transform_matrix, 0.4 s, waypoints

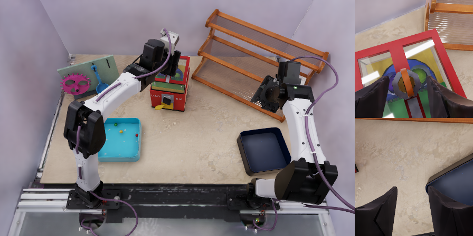R 329 -323 219, 57 -3 -82, -43 -86 -27, 44. L 503 18 236, 80 -41 -44, -46 -89 0, 53. Camera -155 3 963, 48 -2 -88, 0 -100 2
right matrix: 0.699 -0.429 0.573 0.329 -0.506 -0.862 -0.028 -0.323 0.506 -0.270 -0.819 0.219; gripper: 0.044
left matrix: 0.390 -0.457 0.799 0.503 -0.201 -0.890 -0.410 0.018 0.899 0.000 -0.439 0.236; gripper: 0.053

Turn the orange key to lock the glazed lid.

right matrix: 0.634 0.150 0.759 0.385 -0.228 -0.901 0.369 -0.231 0.739 -0.407 -0.536 0.250; gripper: 0.045
left matrix: 0.608 -0.293 0.738 0.437 -0.162 -0.956 -0.246 0.084 0.777 0.030 -0.629 0.239
